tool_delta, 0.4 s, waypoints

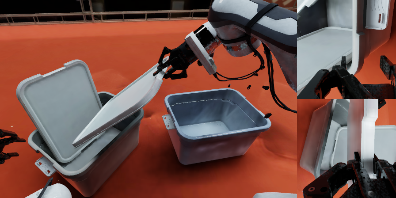R 35 302 553, -76 64 -5, -64 -75 18, 21. L -536 579 445, 38 72 58, -40 69 -60, 59. Camera 885, 0 59 80, 100 0 0

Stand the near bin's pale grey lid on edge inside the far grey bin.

R545579596544488529479 L500500500500500500499
